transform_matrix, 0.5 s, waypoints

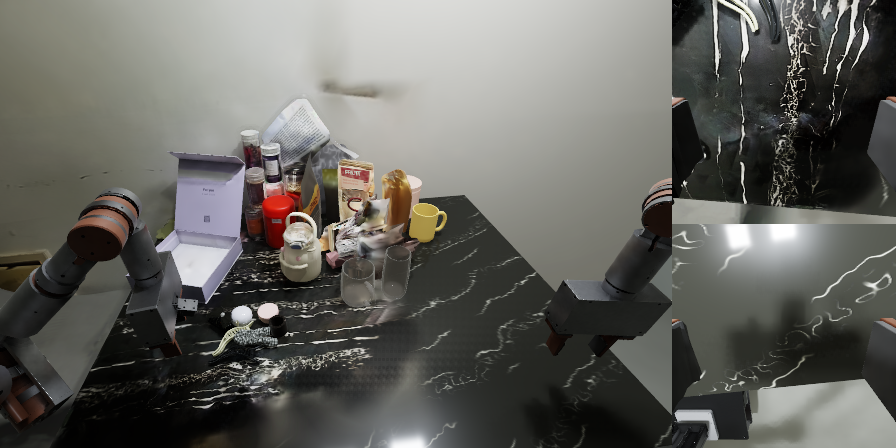R 511 -440 137, 1 2 -100, -2 -100 -3, 72. L 539 311 135, 0 0 -100, -96 -27 0, 72. Base. Camera 148 -1 653, 83 0 -56, 0 -100 0
right matrix: 1.000 -0.019 0.010 0.511 -0.019 -1.000 0.025 -0.440 0.010 -0.025 -1.000 0.137; gripper: 0.072
left matrix: 0.272 -0.962 0.003 0.539 -0.962 -0.272 0.001 0.311 0.000 -0.003 -1.000 0.135; gripper: 0.072
base: 0.000 0.000 0.000

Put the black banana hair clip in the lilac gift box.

right matrix: 1.000 -0.019 0.008 0.511 -0.019 -1.000 0.024 -0.440 0.008 -0.024 -1.000 0.137
base: 0.014 0.001 -0.025
